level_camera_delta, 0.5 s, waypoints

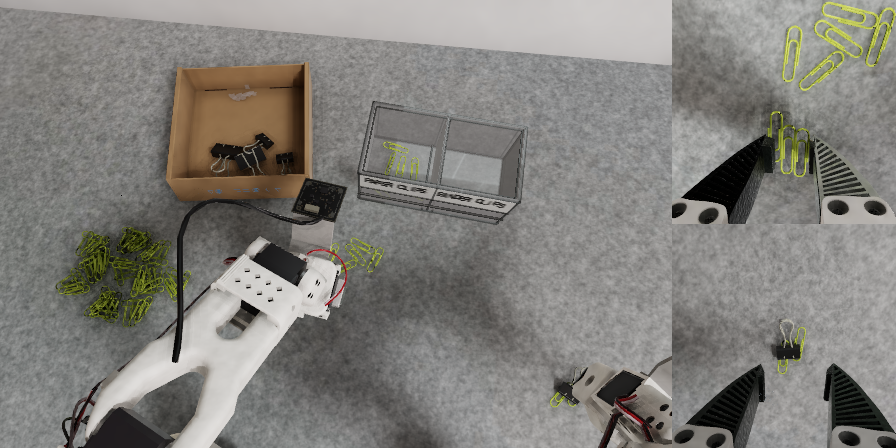R 215 424 -21, 17 97 18, 76 -2 -65, 36. L -33 467 80, 5 100 8, 96 -3 -26, 21. Camera 497, -3 95 31, 100 3 0

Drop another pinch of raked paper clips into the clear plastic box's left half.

R500500500500500500501 L504494505503500498495
